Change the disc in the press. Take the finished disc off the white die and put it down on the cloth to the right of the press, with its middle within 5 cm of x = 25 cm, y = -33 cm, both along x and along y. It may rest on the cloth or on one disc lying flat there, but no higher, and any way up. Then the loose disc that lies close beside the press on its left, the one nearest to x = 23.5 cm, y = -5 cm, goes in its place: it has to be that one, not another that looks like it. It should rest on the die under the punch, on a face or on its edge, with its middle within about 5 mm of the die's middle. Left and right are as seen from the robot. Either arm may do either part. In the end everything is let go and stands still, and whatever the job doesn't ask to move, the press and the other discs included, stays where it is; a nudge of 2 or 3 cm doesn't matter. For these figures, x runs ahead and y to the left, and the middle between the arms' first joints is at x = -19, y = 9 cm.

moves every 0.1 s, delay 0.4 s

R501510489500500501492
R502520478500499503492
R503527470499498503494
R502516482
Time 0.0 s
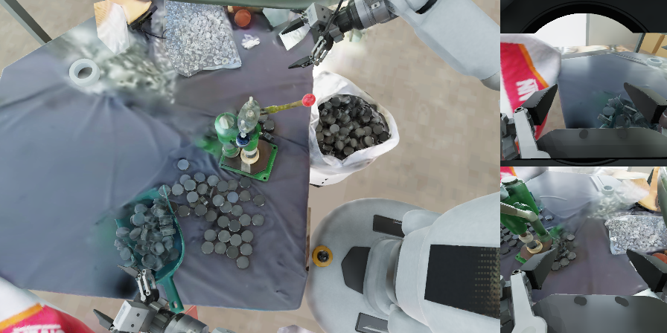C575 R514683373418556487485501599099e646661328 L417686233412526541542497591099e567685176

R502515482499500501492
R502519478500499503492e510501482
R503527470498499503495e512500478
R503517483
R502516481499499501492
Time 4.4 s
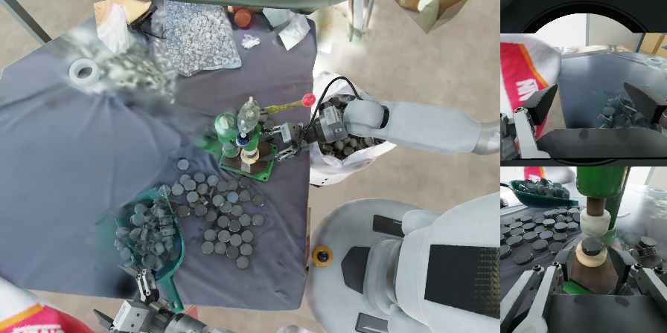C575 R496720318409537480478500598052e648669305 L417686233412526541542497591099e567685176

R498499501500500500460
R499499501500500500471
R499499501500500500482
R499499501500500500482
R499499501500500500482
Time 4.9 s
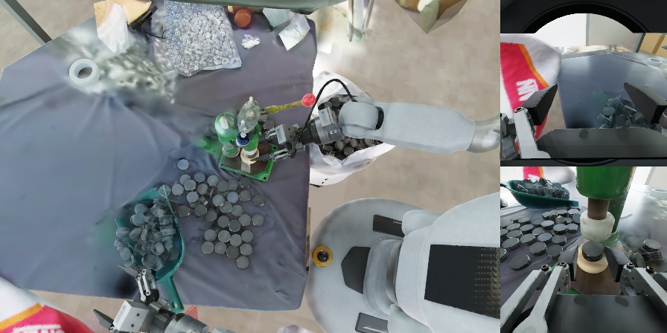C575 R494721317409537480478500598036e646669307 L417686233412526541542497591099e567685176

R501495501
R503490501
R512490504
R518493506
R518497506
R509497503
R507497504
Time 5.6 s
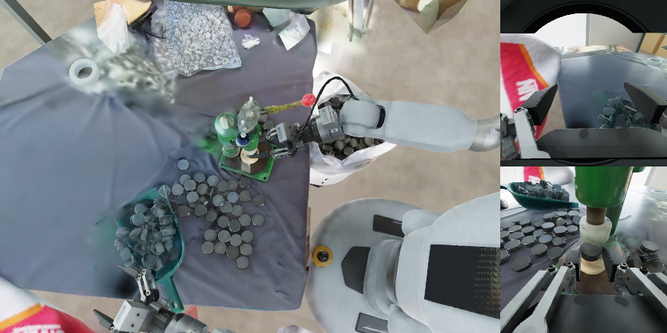C575 R495718318410537480478500598031e647669308 L417686233412526541542497591099e567685176

R508496505
R508498505
R507498504
R506497504
R506497504
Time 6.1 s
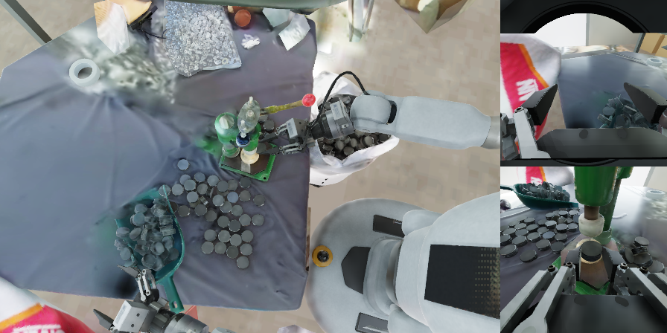C575 R501717320410537480478500598031e652665308 L417686233412526541542497591099e567685176

R506497504
R505498503
R503499502
hold
hold
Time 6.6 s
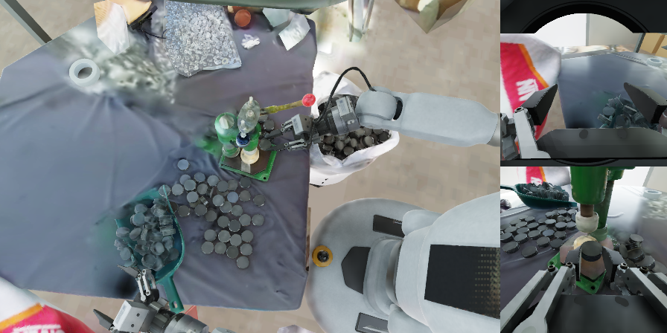C575 R503716322410538480478500598031e654664308 L417686233412526541542497591099e567685176

hold
R503500514 L512503508499504499494
R505502527 L525507516497509498494
R505504535 L531509520497510498500e505495467
R505504535 L530508519497510498493e503493465
R505504535 L531508520496511499493
R506505535 L530508520497510499495
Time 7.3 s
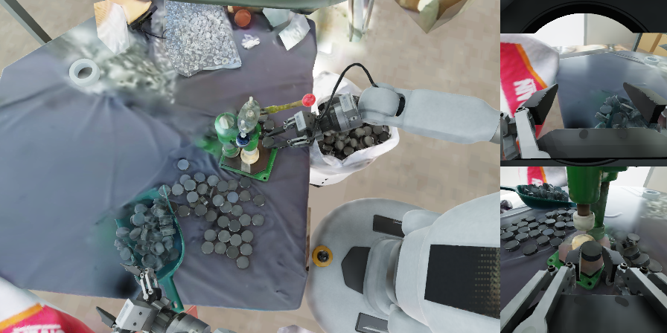C575 R506715325410537479477500597031e655663310 L420687235414527544545498589096e567685174

R506504535 L530508520497510498492
R506504536 L531508520496511498493e499493477
R505504535 L530507519496510498495e497492477
R504508533 L530509519496510498492
R504512532 L531509521497511498493
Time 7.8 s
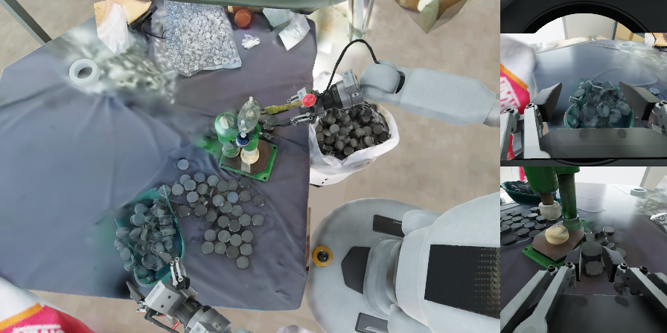C575 R508717340410537479477500597031e653662316 L433691244423532556559501580087e570683163

R504513531 L530510519497510498500
R502517527 L530511519497510498493
R500520523 L531512520497511498493
R500523519 L529513518496510498495
R500517511 L527513519496510498492
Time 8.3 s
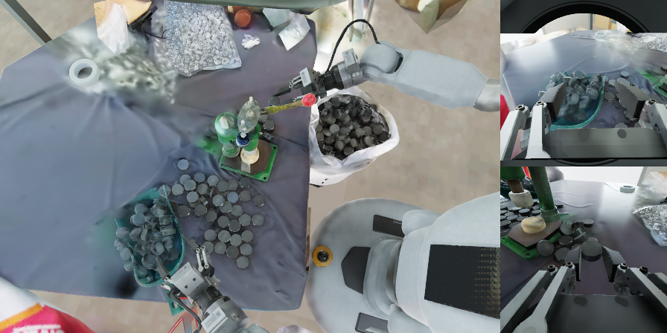C575 R511721358410537479477500597031e648662324 L450695255438539568575503567075e569679153

R500511504 L527512520497511498493e487494491
R500507499 L526514518497510498495e487494491
R500505499 L525516518497510498492
R500504499 L526517520497511498493
R499503499 L524517518496510499495
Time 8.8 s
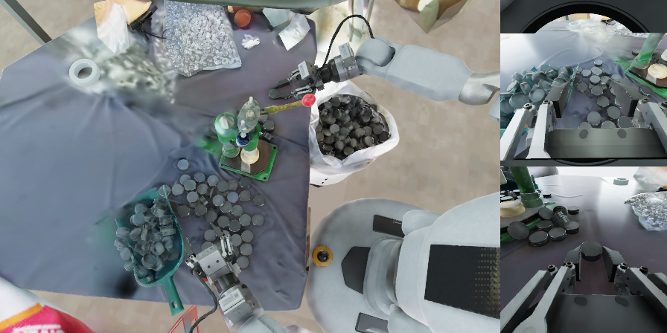C575 R511729367409537480478500598031e641663328 L465702265453545576586503551065e568678150

R499502499 L524518517496510498492
L524519518497510498493
L521519516497509498500
L514512511498506499500
L510509509498505499493
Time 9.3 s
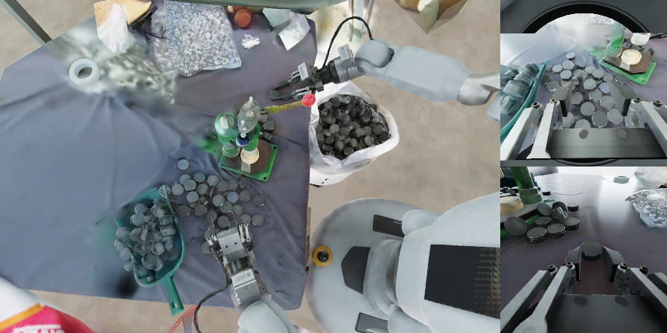C575 R511730367410537480478500598031e640664328 L477709274467550580593503536056e562676148

L511510509498505499493
L510510509499505499500
L509508507499504499500e491498501
L506506506e491498500
L505505504499502500500
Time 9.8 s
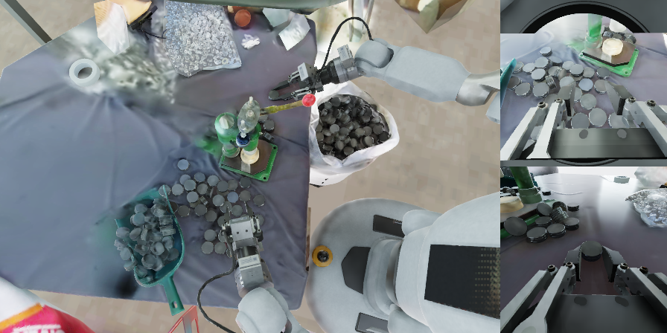C575 R511731367409537480478500598031e640664328 L487717282481555581598501522045e557676150

L504506503499503500500
L503505503
L504505503499502500500
L506504504499502499500
L503502503
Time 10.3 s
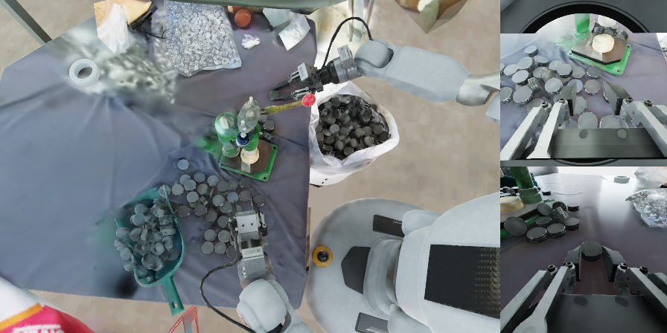C575 R511731367409537480478500598031e640664328 L491720285487556582599500516043e554676151

L501501502
hold
hold
hold
hold
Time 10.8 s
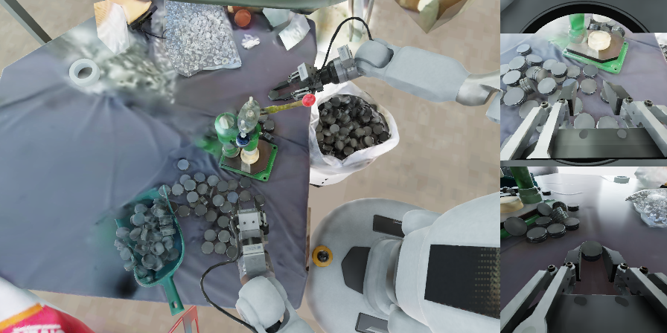C575 R511731367409537480478500598031e640664328 L492722286489557581599500514043e553676152

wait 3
R500500500500500500524 L500506508
R500500500500500500524 L501512516
R500500500500500500519 L501515519
R500500500500500500505 L500516517
R504496501 L498513515
R508491502 L498510513
R516482505 L496507511
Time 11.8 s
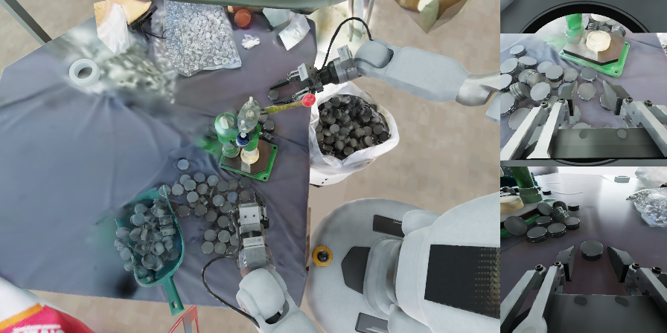C575 R511731367410538480478500598051e641664328 L493725291489557581599500513043e552677156

R521474507 L497506510
R516481505 L498504506
R516480504 L499503503
R521476504 L498503503
R516481506 L498501503e494498499
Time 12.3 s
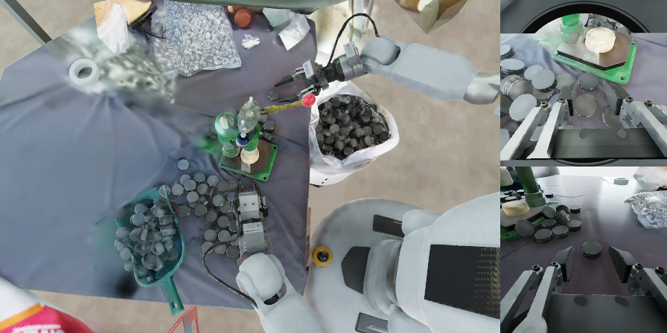C575 R515726368410538479478500598054e645662328 L492730298489558581599500513043e551679163

R506492503 L499500501500500501470e494497498
R501498500 L498500498500500501470
L499501498500500500480
L499500499500500500482
L499500499500500500482
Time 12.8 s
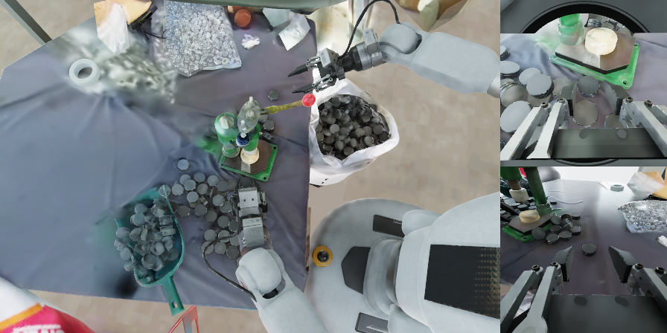C575 R523718370410538480478500598054e653656328 L492731301490557581599499513043e549679165

L499500499500500500482
L500490499
L500481499
L499478501
L498482503501501501490
L499487505
L499488505500502500490
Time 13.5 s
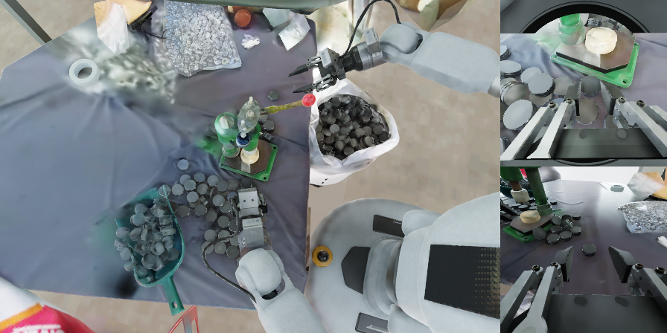C575 R523717370410538480478500598054e653656327 L492730300490558581599500513031e548679164

L501489506e490496501
L500490505501502500490
L501493503
L500494503500501501490
L501493504
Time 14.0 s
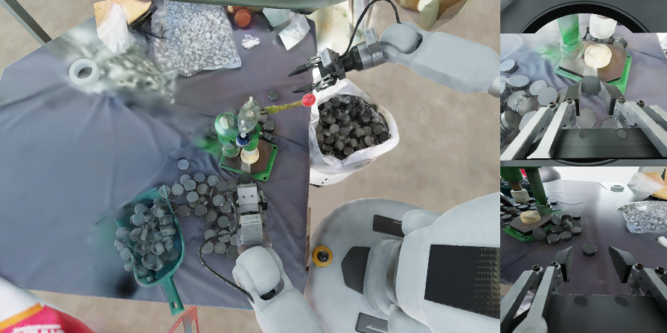C575 R523717370410538480478500598054e653656328 L492723301491558581599500511031e546678164

L501494503
L501496502e494497499
L501498502e494497499
hold
hold
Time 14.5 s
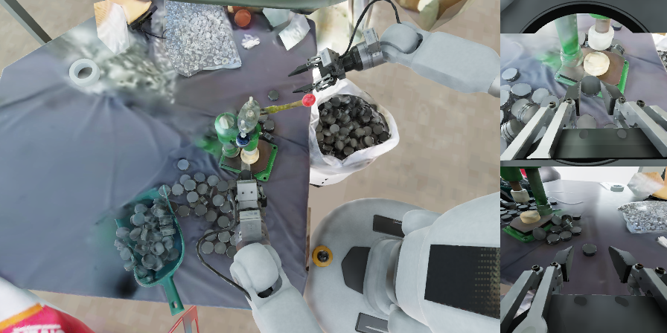C575 R523717370410538480478500598054e653656328 L492719303493558581600500509031e543677164

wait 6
L503502512
L506503522
L506502519
L503503514e492499511
L501503514e490498511
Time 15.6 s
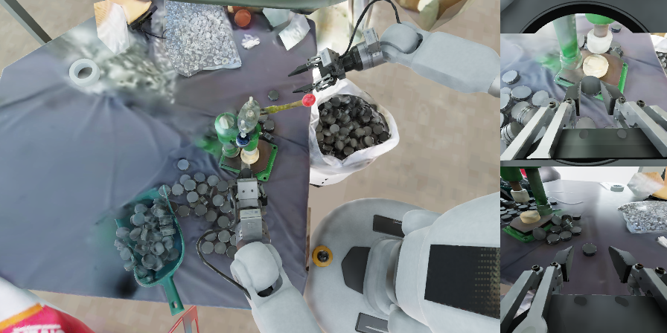C575 R523717370410538480478500598054e653656328 L493719304493557582600500509031e542676164

L505502516
L503502513
L502502507
L500502506
L499503506e489495504
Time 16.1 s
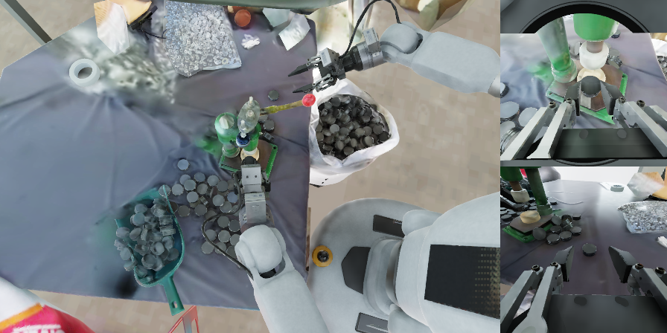C575 R523717370410538480478500598054e653656328 L495719313493557582600501509031e539677170

L499502508e487494504
L498503506
L499503504
L501502504
L499502504e491495502
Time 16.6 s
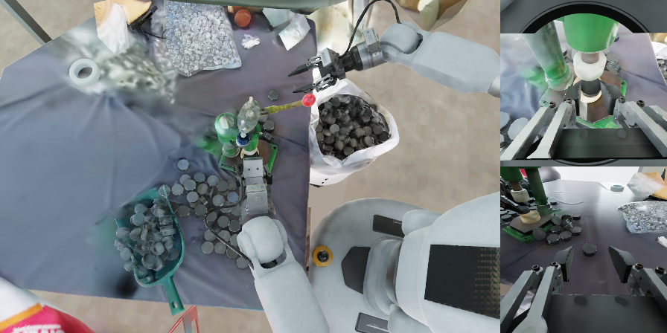C575 R523717370410538480478500598054e653656328 L496720318493557582600500509031e537676174

L500502503e491495501
L499502500
L499502499
hold
hold
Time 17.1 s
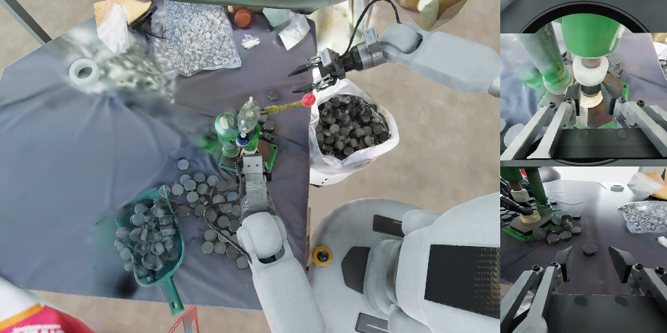C575 R523717370410538480478500598054e653656328 L495721320493557582600500509031e534675175

L500501500500501500516
L500501500500501500516
L500501500500500500513
hold
hold
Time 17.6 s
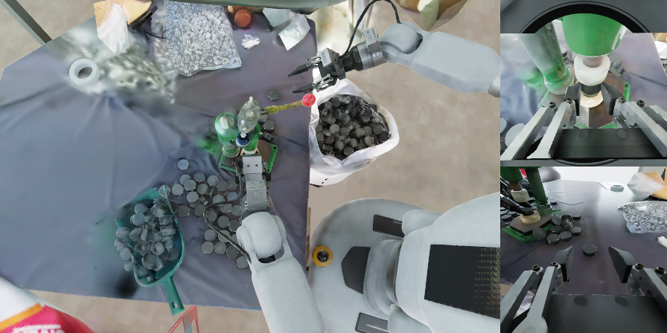C575 R523717370410538480478500598054e653656328 L495721320493557582600500508032e533674175

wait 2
L502497489
L502493478
L502482462
L504470454
L503477472e498489470
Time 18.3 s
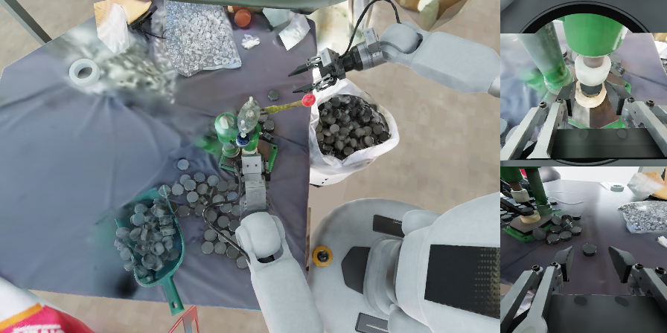C575 R523717370410538480478500598054e653656328 L495721319493557582600501508046e533674173

L503488495e496494491
L503496503
L500499500
hold
hold
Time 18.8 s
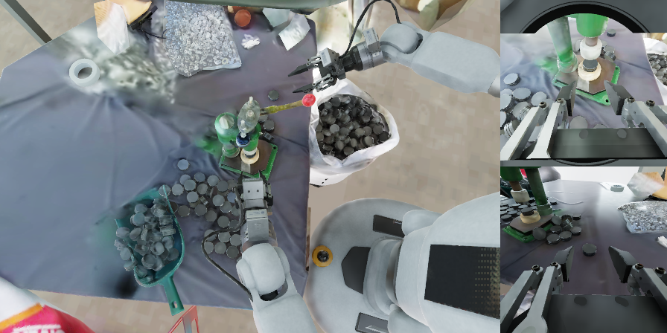C575 R523717370410538480478500598054e653656328 L496714303493558581600500509046e535671158

hold
hold
hold
hold
hold
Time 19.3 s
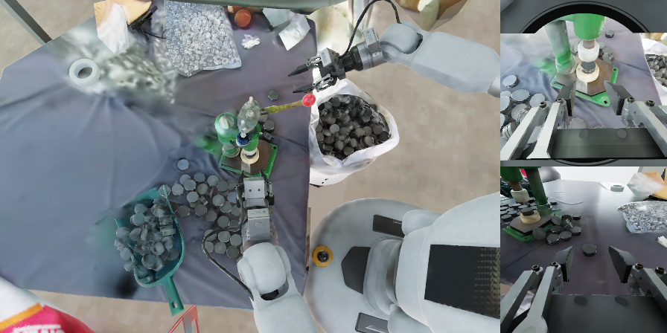C575 R523717370410538480478500598054e653656328 L497714304493557582600500508046e534670158

hold
hold
hold
hold
hold
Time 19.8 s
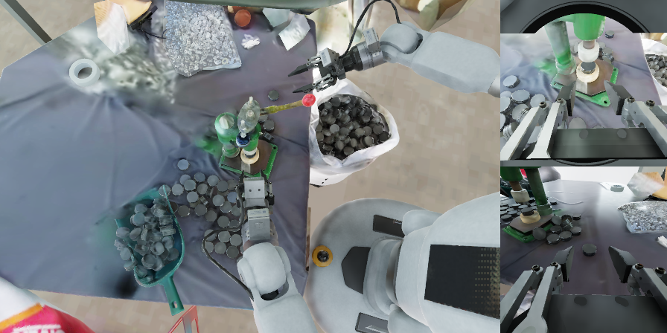C575 R523717370410538480478500598054e653656328 L497713304493557582600500508046e534670158

done
